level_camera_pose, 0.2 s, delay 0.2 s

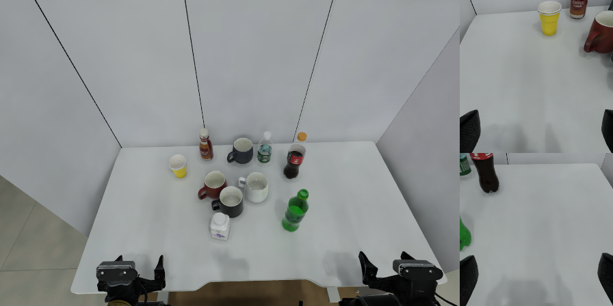R 382 648 171, 2 47 88, 100 -2 -2, 100. L -247 656 168, -5 53 85, 100 6 2, 100. Camera 844, -2 78 63, 100 2 0
R596662293502547588600498498100 L438664292495553585600506502100

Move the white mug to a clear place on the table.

R592657300495553585600500506100
